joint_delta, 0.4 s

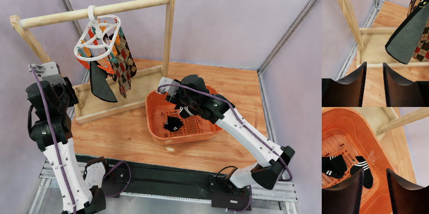R joints 48 88 92 -39 6 -36, 320 -13 291, 63 53 -57, 77 -34 54, 38. L joints 26 51 81 -51 5 2, 232 405 375, 87 32 -37, 35 -94 1, 28. Camera -118 36 944, 49 2 -87, 8 -100 2

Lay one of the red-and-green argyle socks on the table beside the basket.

R523531497682436645509 L500500500500500500499
